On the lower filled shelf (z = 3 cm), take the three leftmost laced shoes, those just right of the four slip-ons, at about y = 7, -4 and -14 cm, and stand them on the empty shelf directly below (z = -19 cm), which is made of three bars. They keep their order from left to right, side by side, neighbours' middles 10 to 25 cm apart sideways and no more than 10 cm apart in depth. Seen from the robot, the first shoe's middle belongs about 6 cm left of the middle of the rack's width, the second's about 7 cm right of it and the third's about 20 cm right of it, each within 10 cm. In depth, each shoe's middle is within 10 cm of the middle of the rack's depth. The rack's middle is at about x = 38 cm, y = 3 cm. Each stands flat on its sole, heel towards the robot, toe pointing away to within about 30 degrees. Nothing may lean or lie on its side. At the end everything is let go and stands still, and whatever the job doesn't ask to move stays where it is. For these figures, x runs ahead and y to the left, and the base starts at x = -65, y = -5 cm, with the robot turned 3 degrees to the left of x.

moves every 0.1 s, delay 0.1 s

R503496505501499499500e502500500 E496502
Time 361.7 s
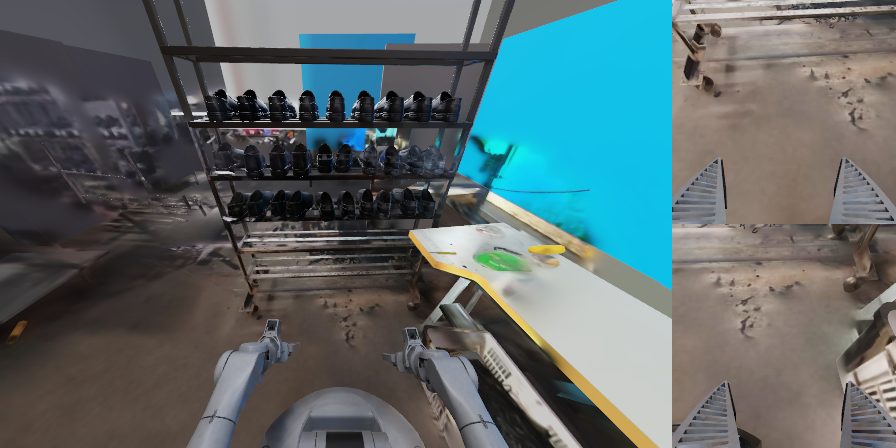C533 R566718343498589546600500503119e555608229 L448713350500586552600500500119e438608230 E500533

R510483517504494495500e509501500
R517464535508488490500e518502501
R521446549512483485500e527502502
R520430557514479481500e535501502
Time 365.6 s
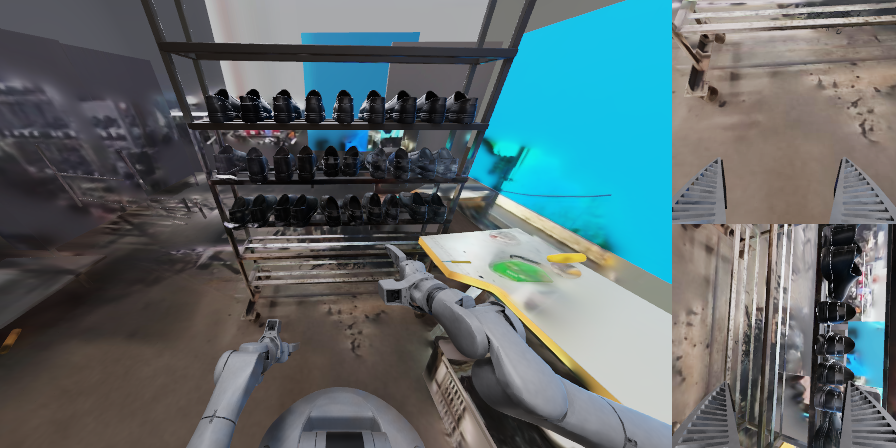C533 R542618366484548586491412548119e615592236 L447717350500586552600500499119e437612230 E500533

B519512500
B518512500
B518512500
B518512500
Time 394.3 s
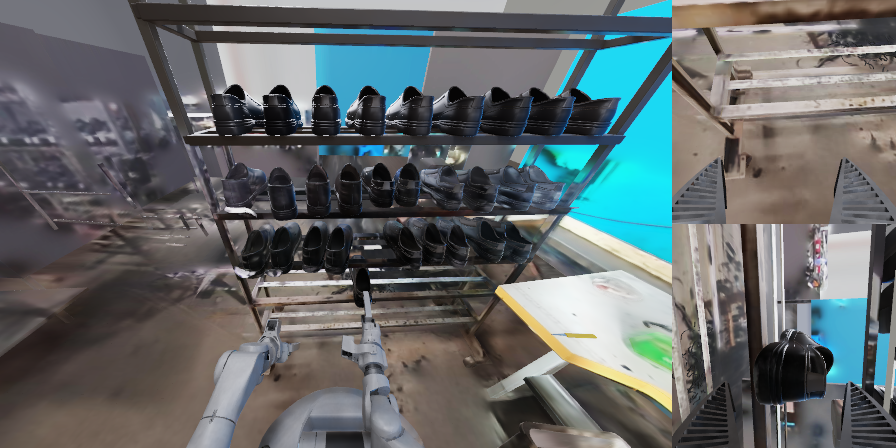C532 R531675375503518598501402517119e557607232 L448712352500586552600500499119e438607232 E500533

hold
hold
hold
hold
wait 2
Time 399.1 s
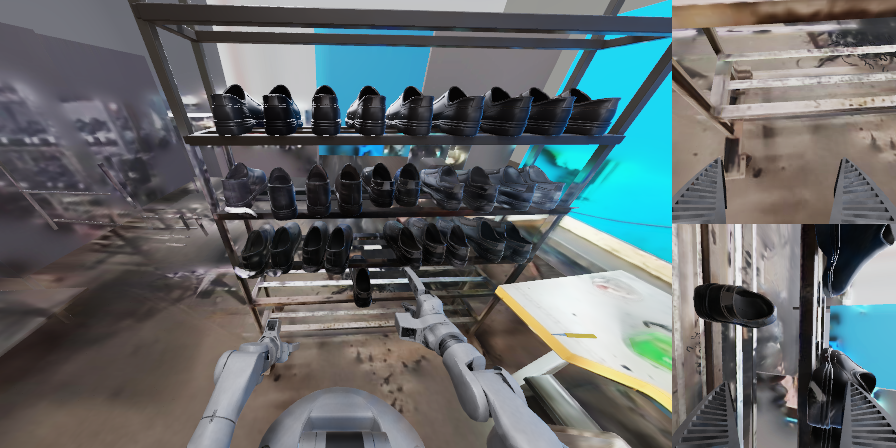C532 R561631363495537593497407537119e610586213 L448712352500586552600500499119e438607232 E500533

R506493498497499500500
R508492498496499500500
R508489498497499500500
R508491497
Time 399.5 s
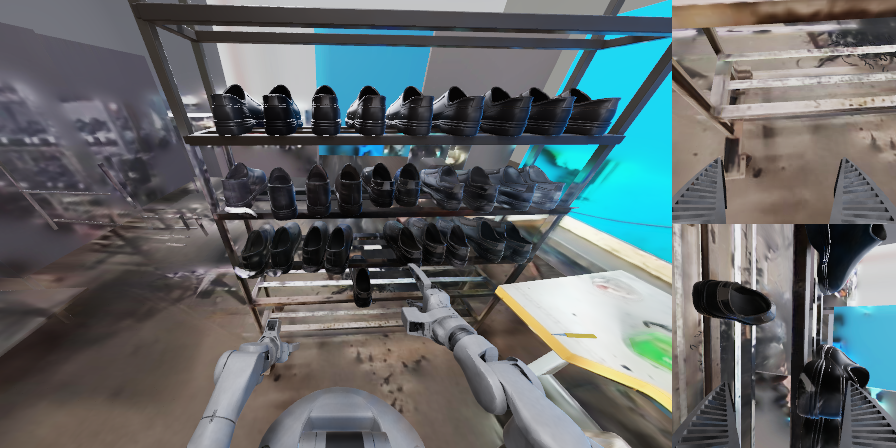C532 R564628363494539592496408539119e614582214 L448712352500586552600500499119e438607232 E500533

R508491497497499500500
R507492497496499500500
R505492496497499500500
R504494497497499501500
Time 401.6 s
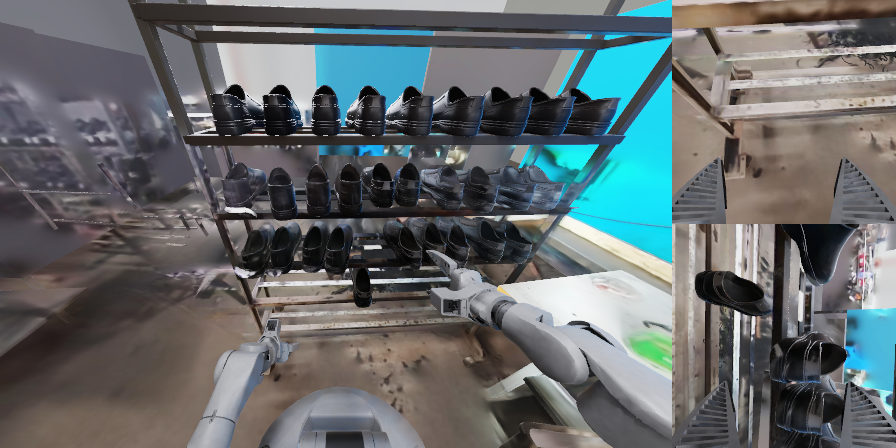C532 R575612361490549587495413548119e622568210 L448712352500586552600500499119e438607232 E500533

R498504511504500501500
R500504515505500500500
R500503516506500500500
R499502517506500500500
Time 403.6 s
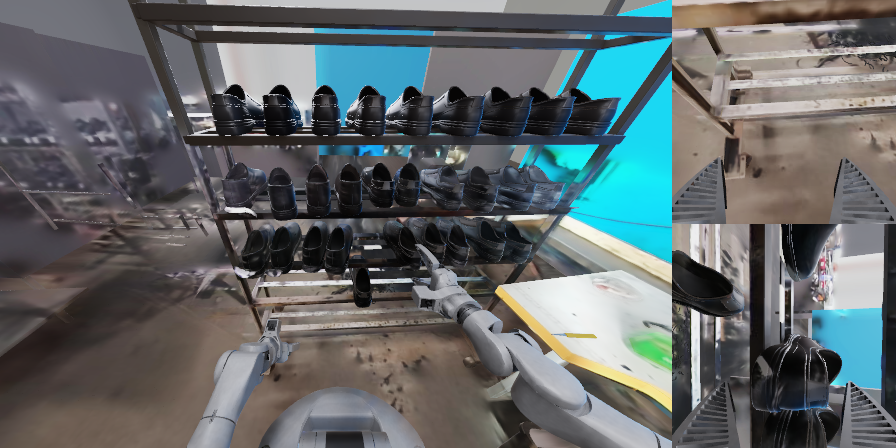C532 R572620379490527596498404527119e615583220 L448712352500586552600500499119e438607232 E500533

R499499505502500500500
R499500504
R499500504502500499500
R499499504
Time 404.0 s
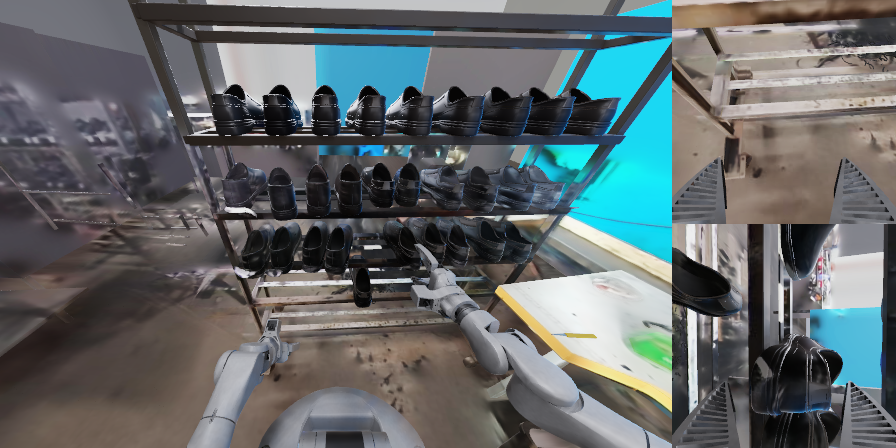C532 R572620380490526596499403526119e614584221 L448712352500586552600500499119e438607232 E500533

R500499504502500500500
R500499503
R499501503502500499500
R499500503
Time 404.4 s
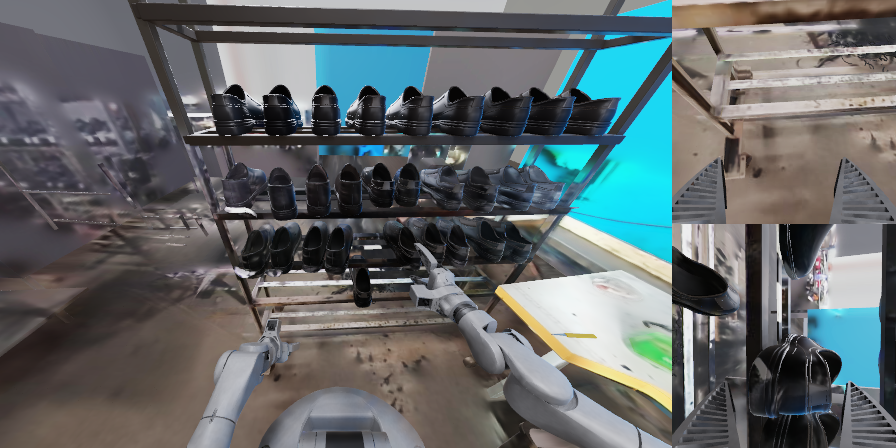C532 R572620381490524596499403524119e614585221 L448712352500586552600500499119e438607232 E500533

R500499503
R500499503502499500500
R500500503
R500501503
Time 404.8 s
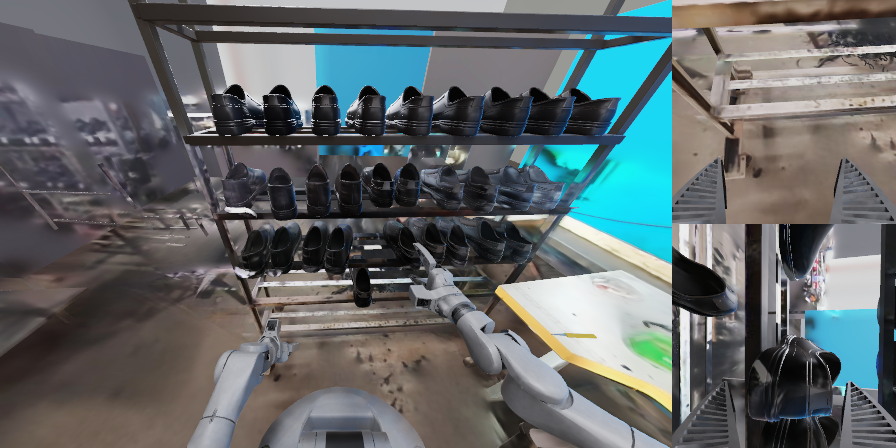C532 R571620382489523597498403523119e613586222 L448712352500586552600500499119e438607232 E500533

R501500504
R500500503
hold
hold
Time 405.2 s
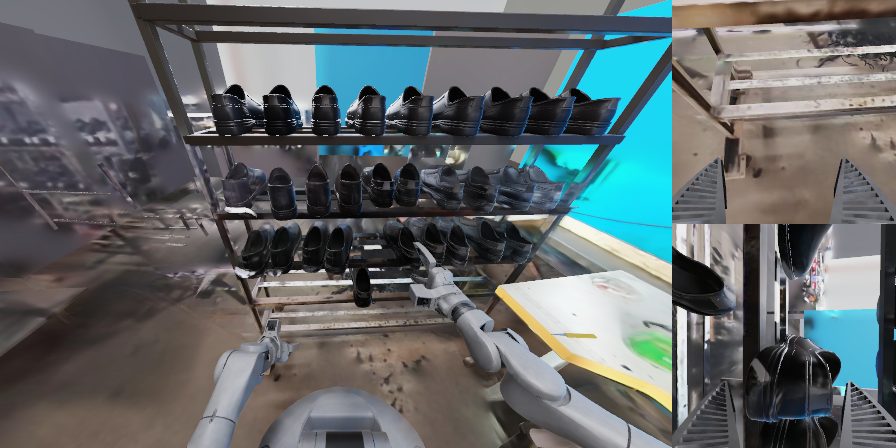C532 R572620383489522597498402522119e613586222 L448712352500586552600500499119e438607232 E500533

R499502499
R499502499
hold
hold
hold
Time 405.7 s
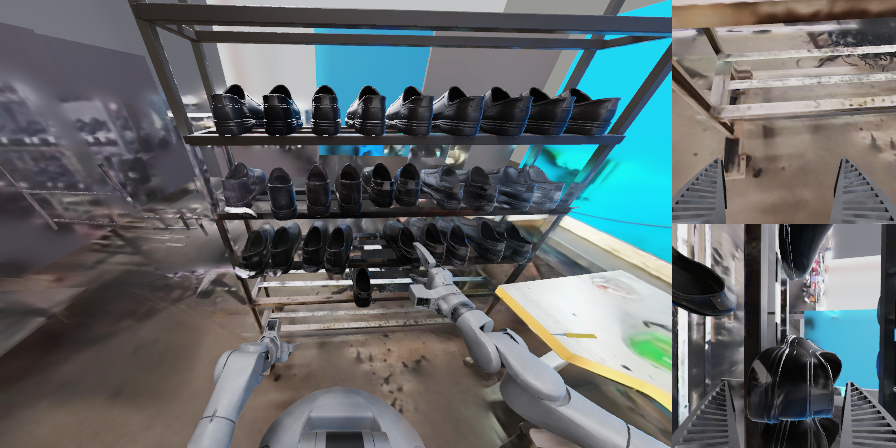C532 R571620383489522597498402522119e613586222 L448712352500586552600500499119e438607232 E500533

hold
R500500500501501500460
R500500500501501500460
R502498502501500499460
R501501501500500500460
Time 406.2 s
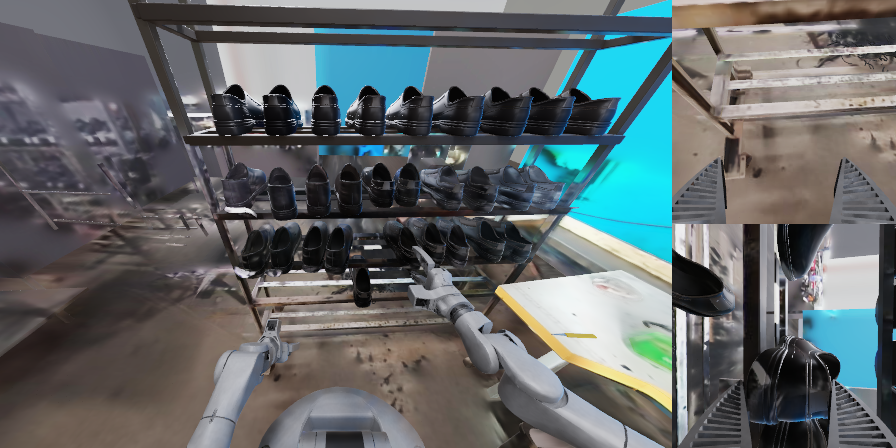C532 R571620383489521597498402521090e612587222 L448712352500586552600500499119e438607232 E500533

R501501501500500500460
R501501500500500500460
R501496497
R501490494
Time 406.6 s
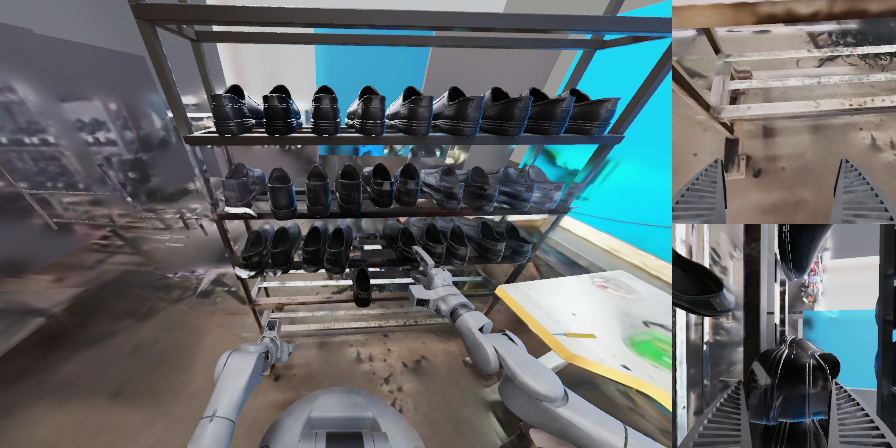C532 R571620383489521597498402521090e613586222 L448712352500586552600500499119e438607232 E500533

R501486492
R500485493
R500491496
R500495499
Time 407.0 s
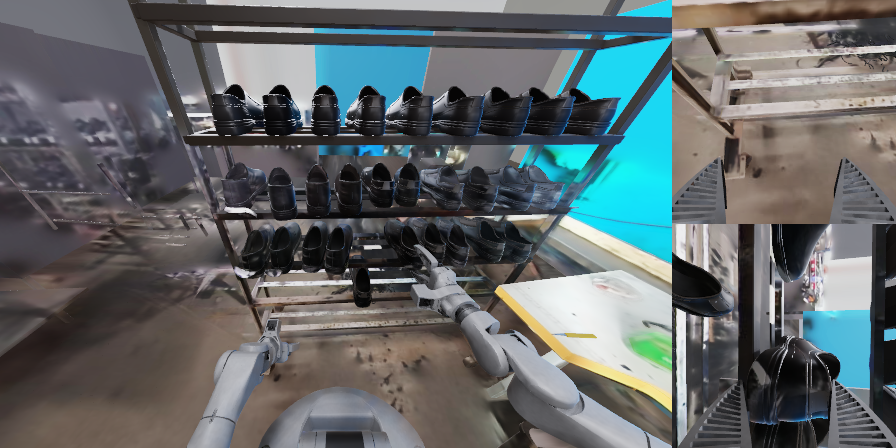C532 R571617380489522597498402522090e614584220 L448712352500586552600500499119e438607232 E500533

R501496500
R501496501
R501495501
R501495501
R501496501
R500498501
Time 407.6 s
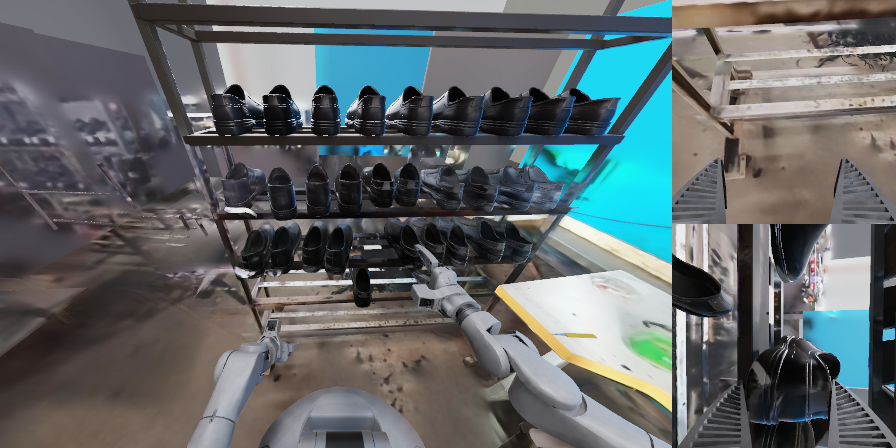C532 R571616380489522597498402522090e614583220 L448712352500586552600500499119e438607232 E500533

R500498501
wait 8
R499500494
R499500488
R499501484
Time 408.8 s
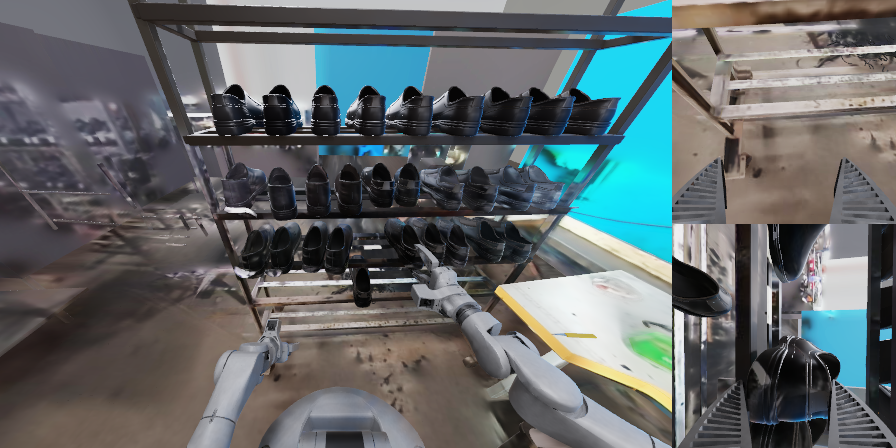C532 R571615379489521597498402521090e614583219 L448712352500586552600500499119e438607232 E500533

R499501484
R499501484
R499501484
R499501484
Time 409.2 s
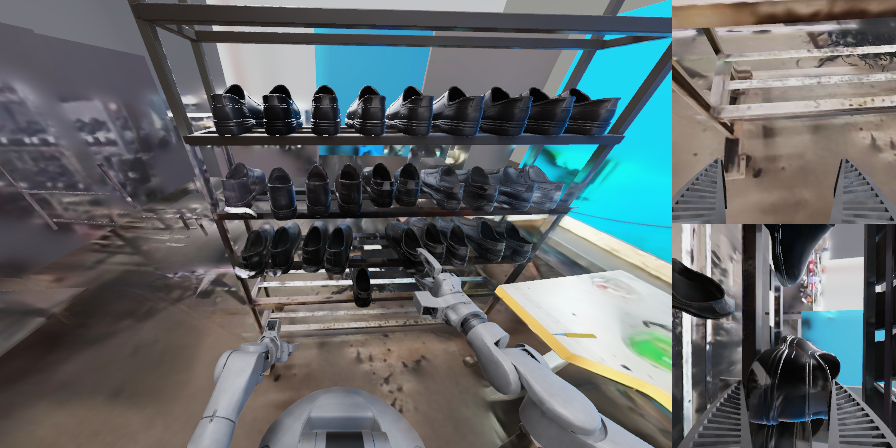C532 R571615373489521597498402521090e615580214 L448712352500586552600500499119e438607232 E500533

R499501486
R499501486
R500501485
R500501484
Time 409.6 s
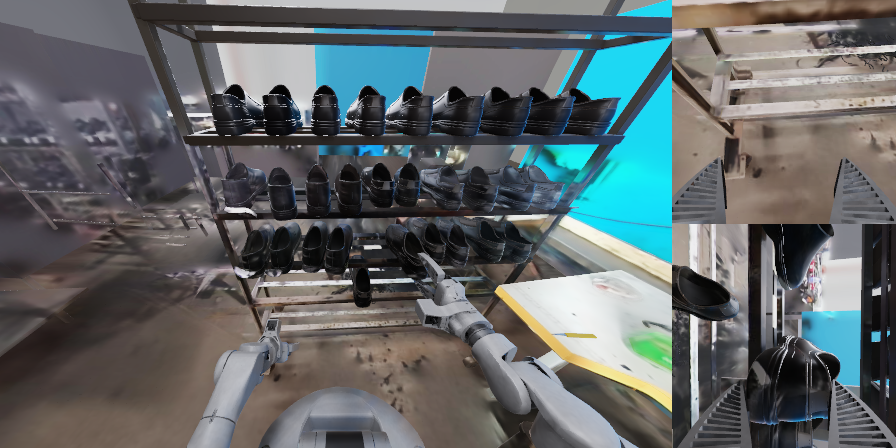C532 R570615367489521597498402521090e615577210 L448712352500586552600500499119e438607232 E500533

R499501484
R499501484498500500490
R500501484
R499502484
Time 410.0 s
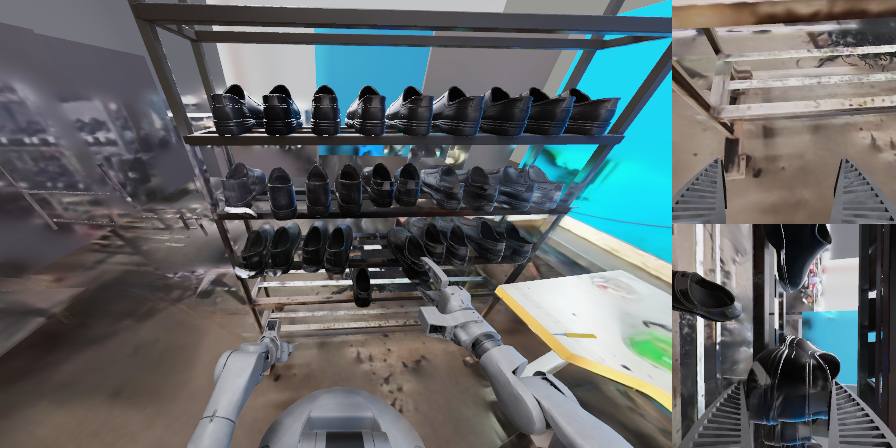C532 R570615362489522597499402522090e616574205 L448712352500586552600500499119e438607232 E500533

R499502485
R500501486
R501501485
R501501484
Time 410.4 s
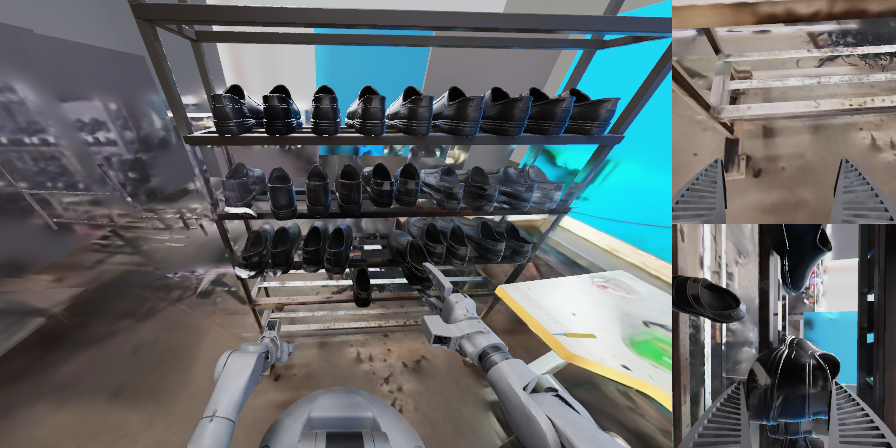C532 R570615356489522597498402522090e616570201 L448712352500586552600500499119e438607232 E500533

R501502484
R500502484
R499502484
R499501484
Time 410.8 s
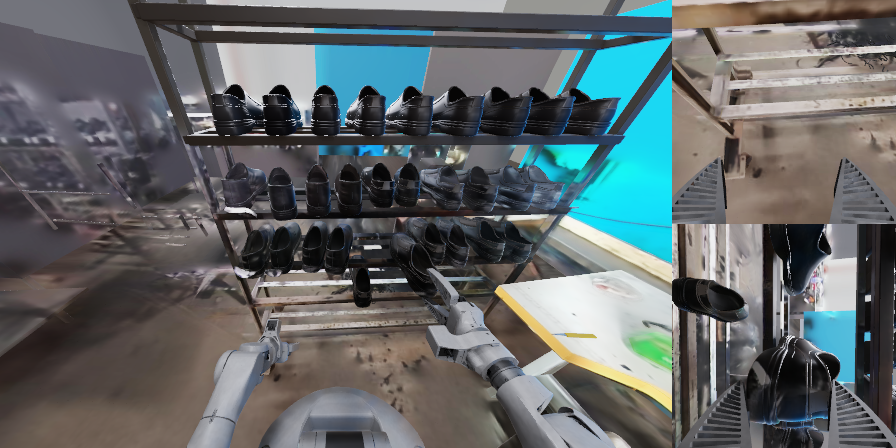C532 R570615350490522597498402522090e616566196 L448712352500586552600500499119e438607232 E500533

R499501485
R499502485
R499502485
R499501484
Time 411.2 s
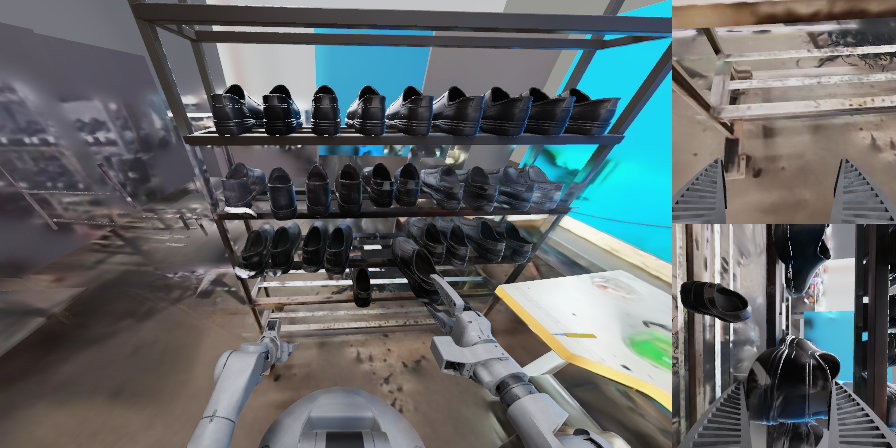C532 R571615344490522597498402522090e615562192 L448712352500586552600500499119e438607232 E500533

R499501484
R499501484
R499501484
R499501484
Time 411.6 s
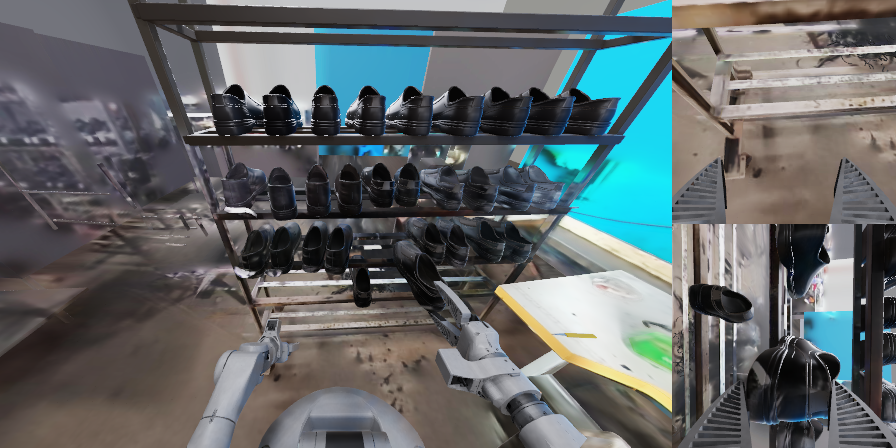C532 R571615338490522597498402522090e614557189 L448712352500586552600500499119e438607232 E500533

R499502485
R499502486
R499501485
R499501484
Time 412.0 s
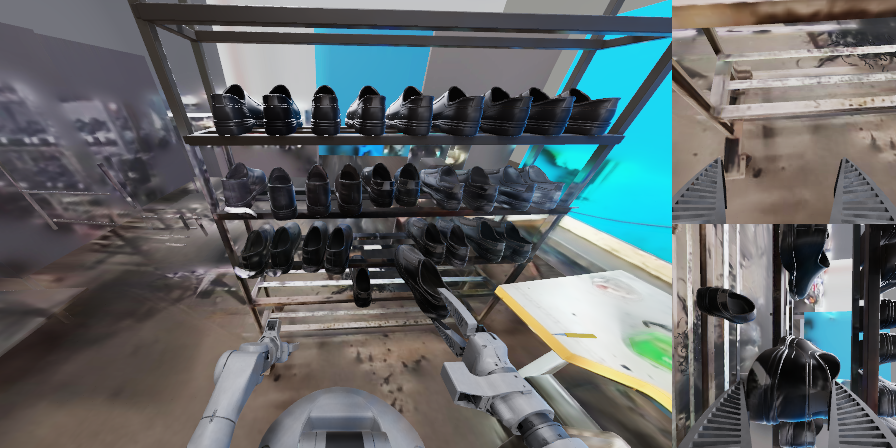C532 R571615333490522597498402522090e614553185 L448712352500586552600500499119e438607232 E500533

R499502484
R499502485
R500502485
R500502484
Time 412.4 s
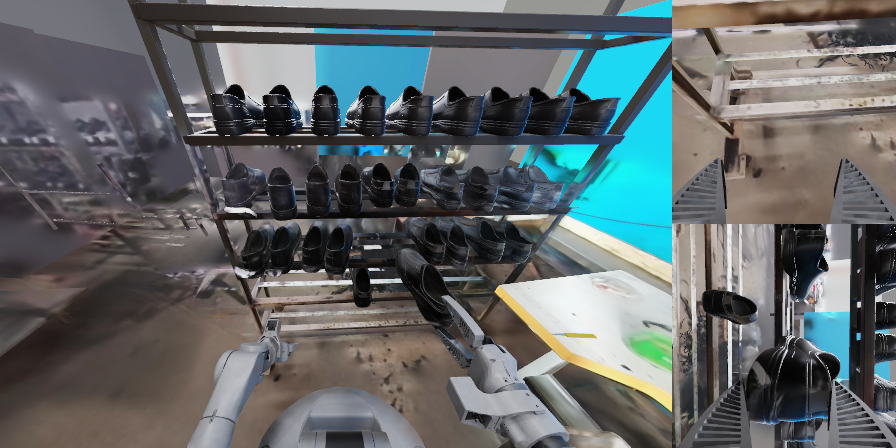C532 R571615327490522597499402522090e613549182 L448712352500586552600500499119e438607232 E500533

R500503485
R500508487
R500513489
R499515489
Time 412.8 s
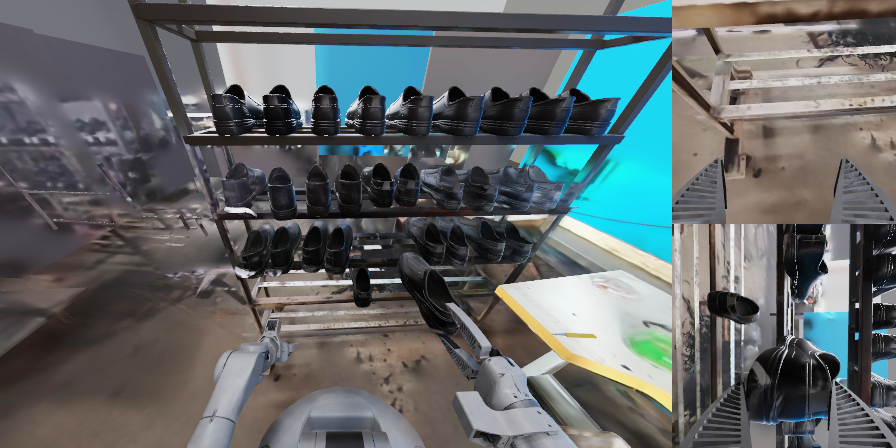C532 R571617321490522597498403522090e611546180 L448712352500586552600500499119e438607232 E500533

R499513491
R499513491
R499513491
R499513491
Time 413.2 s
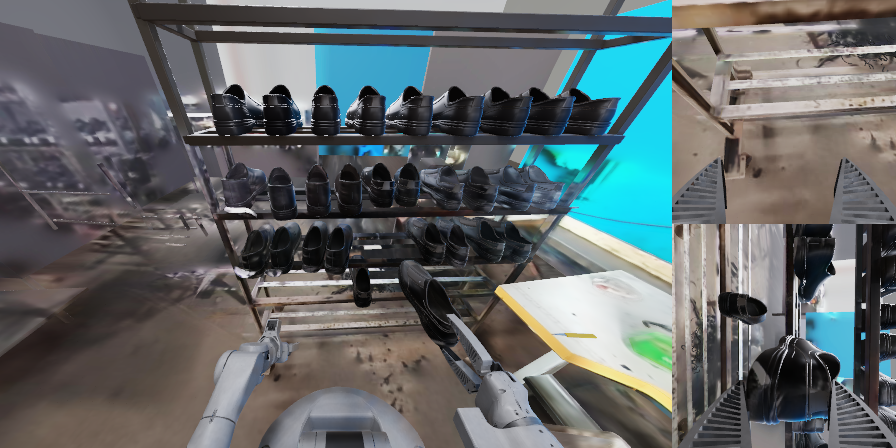C532 R571622318490522597498403522090e610547180 L448712352500586552600500499119e438607232 E500533

R499509493
R498511497
R497514499
R499515501
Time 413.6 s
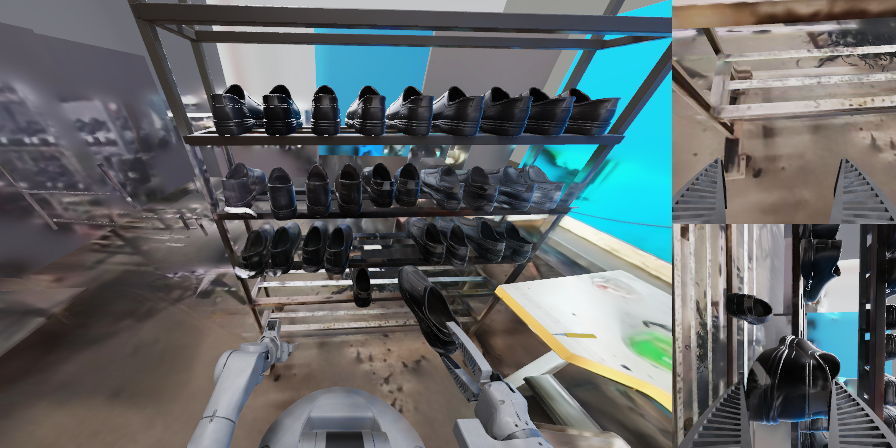C532 R571627316490523597498403523090e609549179 L448712352500586552600500499119e438607232 E500533

R499515501
R499516501
R499516501
R499515501
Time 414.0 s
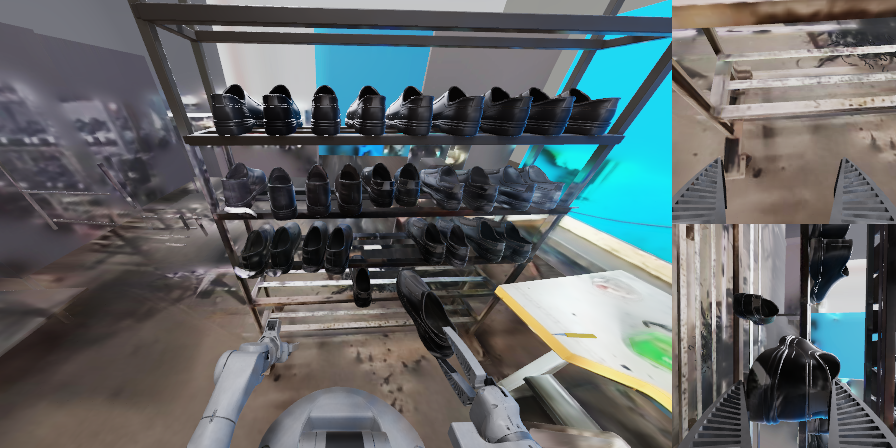C532 R571632316489522597498403522090e608553180 L448712352500586552600500499119e438607232 E500533

R499514501
R499513504
R499513507
R499513509
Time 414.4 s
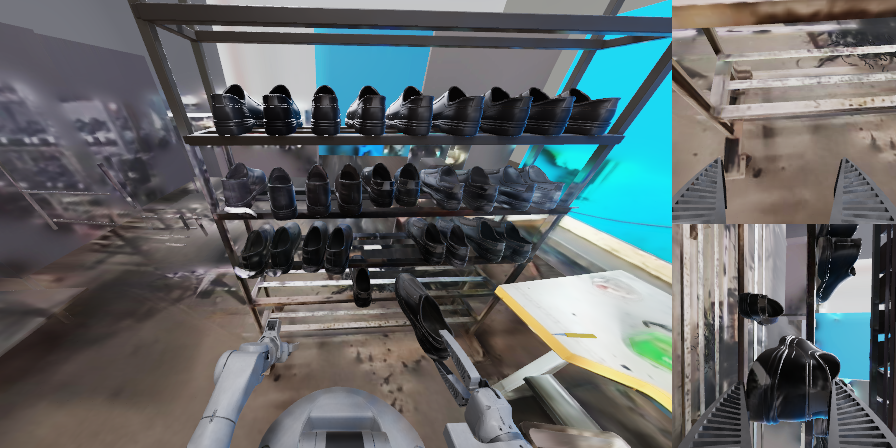C532 R571637317489522597498402522090e607558181 L448712352500586552600500499119e438607232 E500533

R500515509
R500516509
R500516508
R500515508
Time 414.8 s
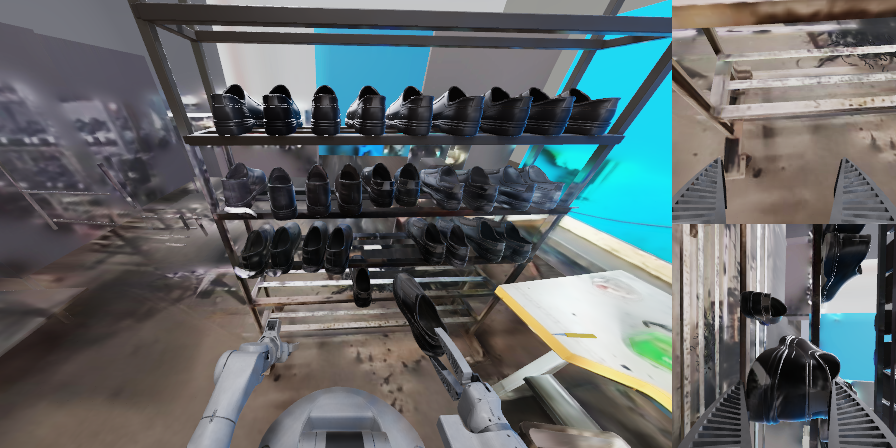C532 R570641321489521597497402521090e605563183 L448712352500586552600500499119e438607232 E500533

R500513507
R500511509500501501490
R499511511
R500510513
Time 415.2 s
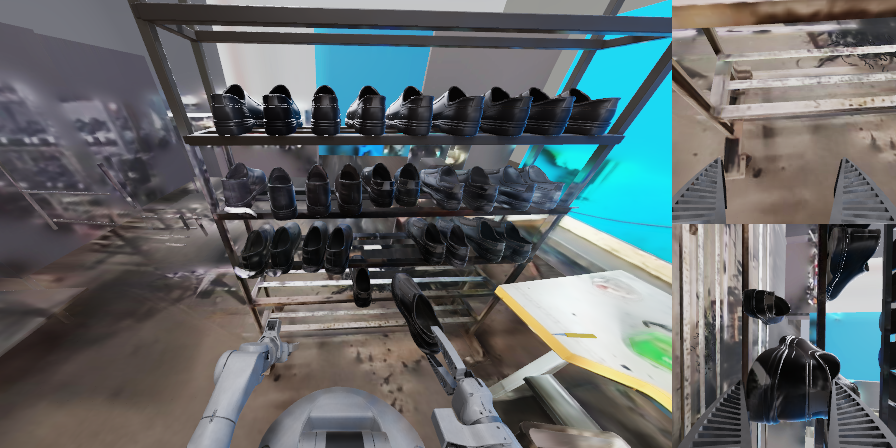C532 R570645325490521597498402521090e604568185 L448712352500586552600500499119e438607232 E500533

R500509513
R500510513
R499510512
R499510512
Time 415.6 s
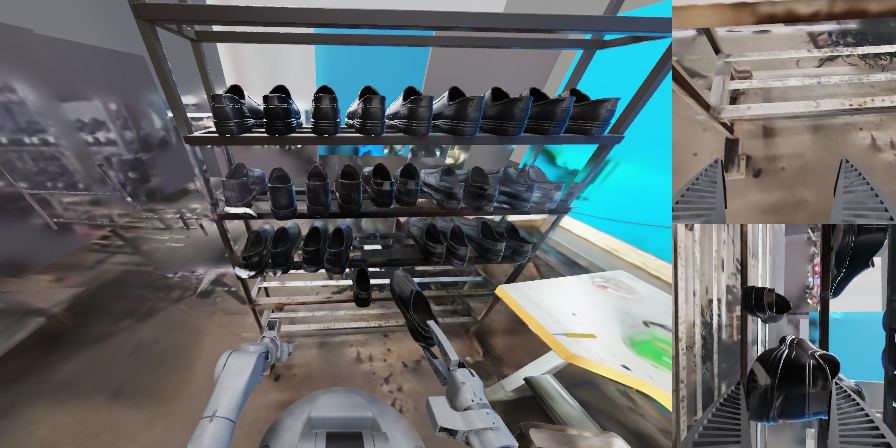C532 R570647330490520597498402520090e603573188 L448712352500586552600500499119e438607232 E500533

R499510511
R500510512
R500510512
R500510513
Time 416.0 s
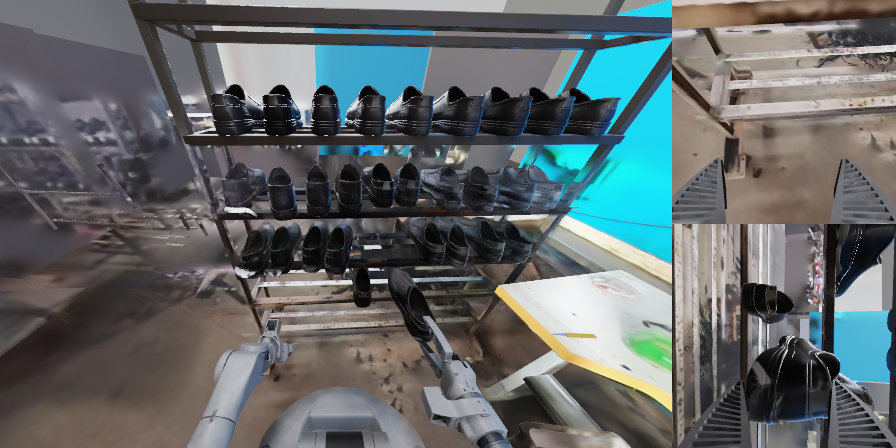C532 R570649335490520597498402520090e602577192 L448712352500586552600500499119e438607232 E500533

R499510513
R499510513
R499510512
R500510512
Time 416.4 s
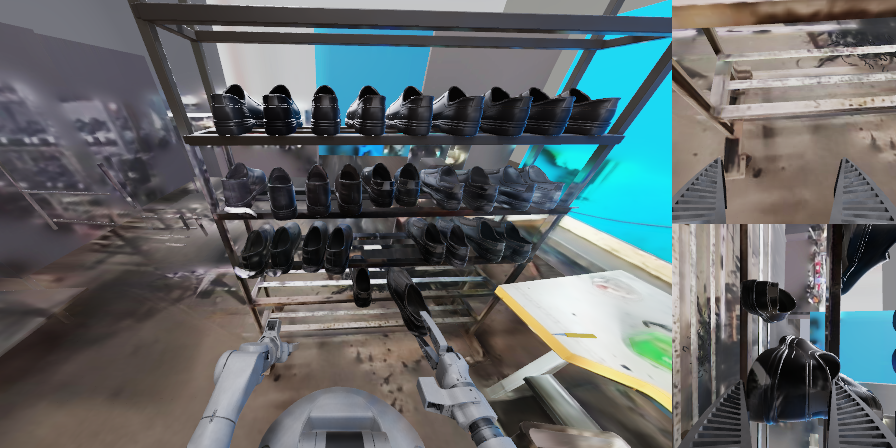C532 R570652341490520597498402520090e601581195 L448712352500586552600500499119e438607232 E500533

R500510511
R500510512
R499510512
R499509513500500501490
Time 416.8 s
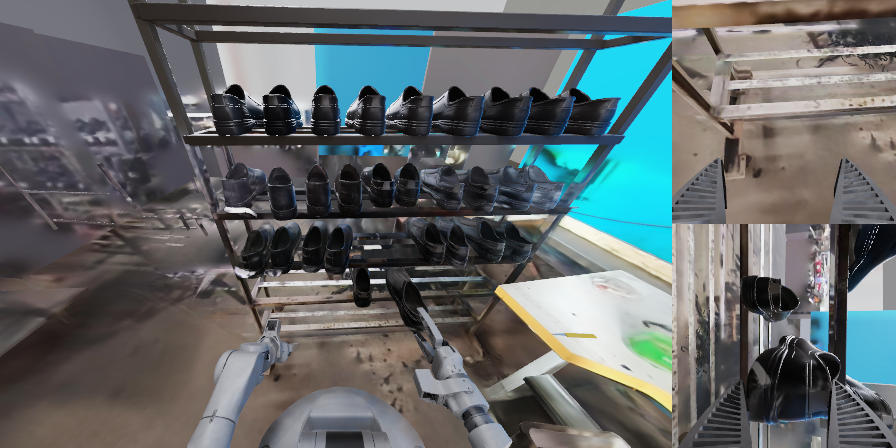C532 R570654346490520597498402520090e600585199 L448712352500586552600500499119e438607232 E500533

R499510513
R500509513
R500508513
R499509513
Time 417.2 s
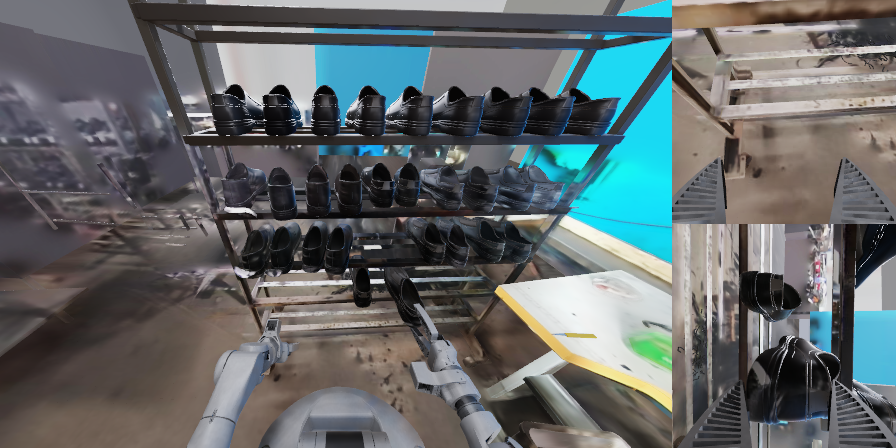C532 R570657351490519598498402519090e598589203 L448712352500586552600500499119e438607232 E500533

R499510512
R499509512
R500510512
R499510513
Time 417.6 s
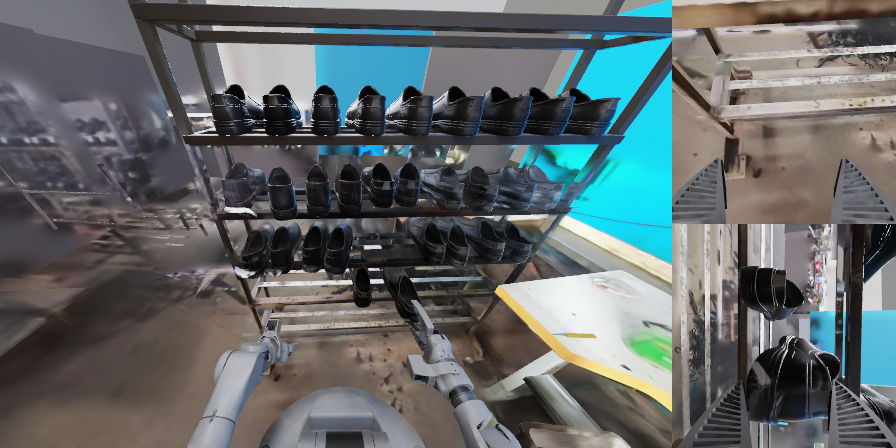C532 R570659356490519598498402519090e597592207 L448712352500586552600500499119e438607232 E500533

R499510513
R499509513
R500510513
R500510513
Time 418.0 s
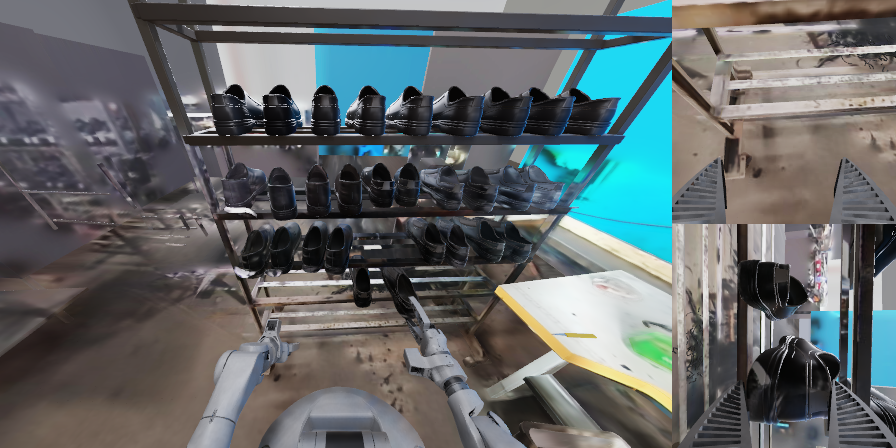C532 R570662362490519598498402519090e595595211 L448712352500586552600500499119e438607232 E500533

R499509512
R499509512
R499510512500500501490
R499510513
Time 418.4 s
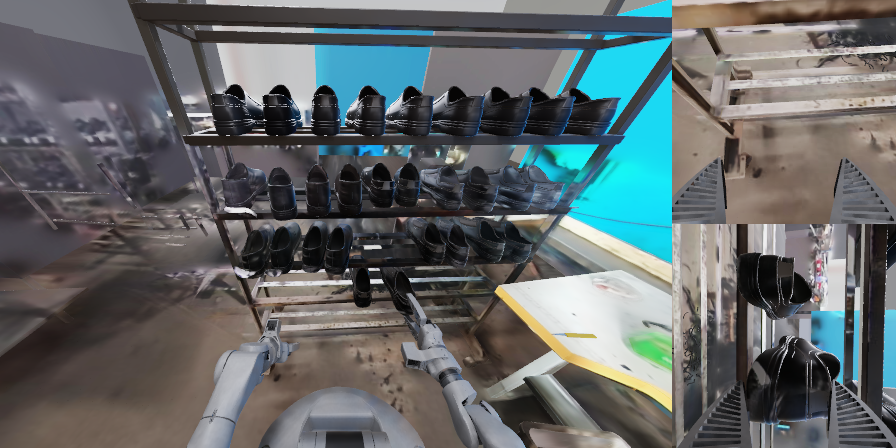C532 R570664367490519598498402519090e593598216 L448712352500586552600500499119e438607232 E500533

R499508513
R499507514
R499508513
R500507513
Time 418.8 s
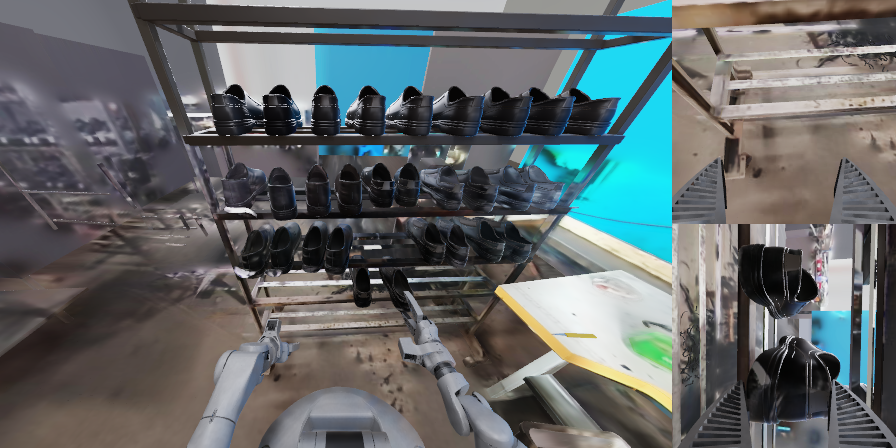C532 R570667372490519598497402519090e591600221 L448712352500586552600500499119e438607232 E500533

R500507512
R499507511
R499508509
R499507508
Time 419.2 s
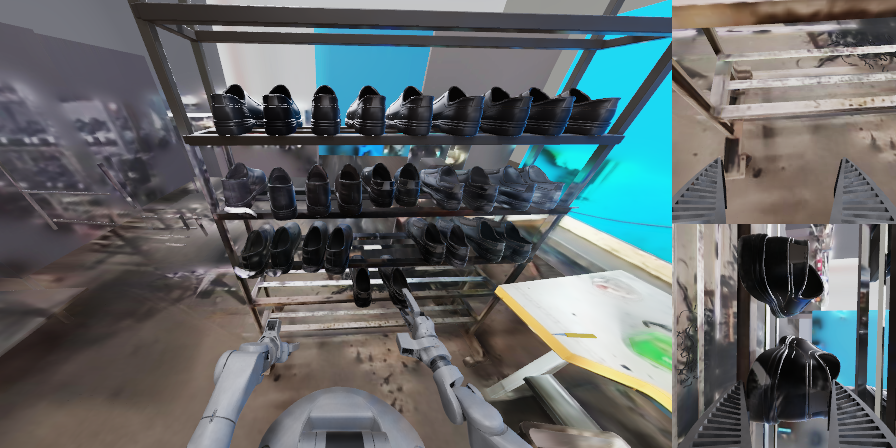C532 R570670377490519598497402519090e589602226 L448712352500586552600500499119e438607232 E500533

R499507506
R499507506
R500507505
R500506505
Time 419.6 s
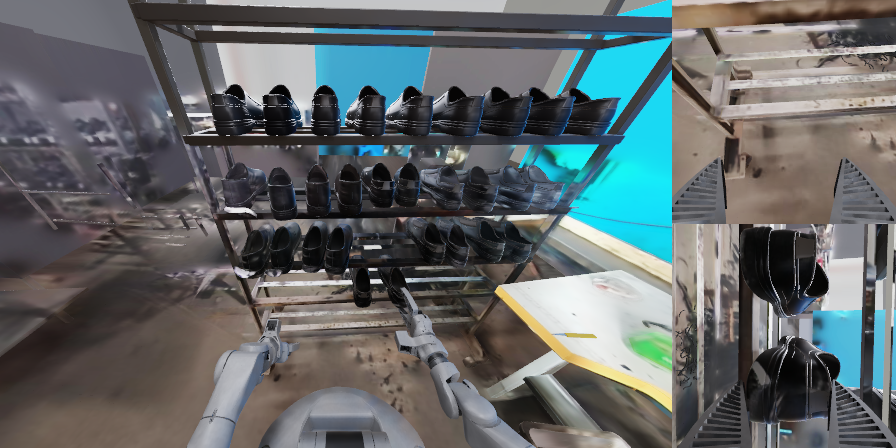C532 R570672380490519598497402519090e587603229 L448712352500586552600500499119e438607232 E500533

R499505504
R499505503
R499505503
R499505503
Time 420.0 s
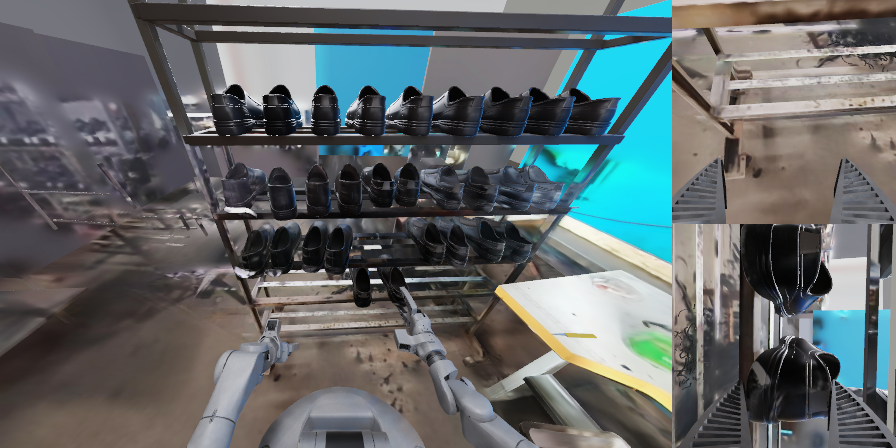C532 R570673381490519598497402519090e586604231 L448712352500586552600500499119e438607232 E500533

R499504503
R500504502
R500504501
R499504501
